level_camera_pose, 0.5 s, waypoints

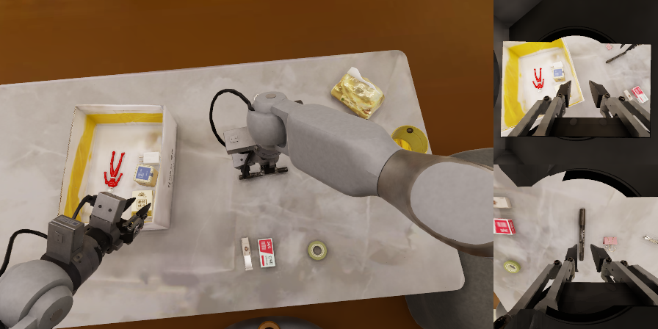R 42 885 257, 0 100 0, -18 0 98, 27. L -233 758 138, 26 76 60, 94 -5 -34, 37. Camera 955, 0 96 29, 100 0 0
R511721314500600500482500598027 L442690285526576560594495466037

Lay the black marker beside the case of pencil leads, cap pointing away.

R511734314499600500482500598027 L442690284526576560594495466038
